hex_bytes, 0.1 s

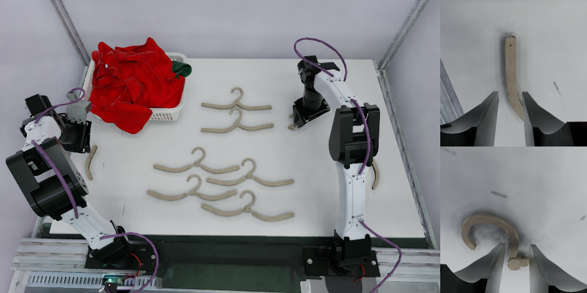R 268 929 611, 16 99 6, 39 -1 -92, 24. L -446 886 492, 11 89 45, 98 0 -22, 25. Camera 947, -1 87 48, 100 1 0

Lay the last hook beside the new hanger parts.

8078067FE800800800BC1800800800800800800BC3
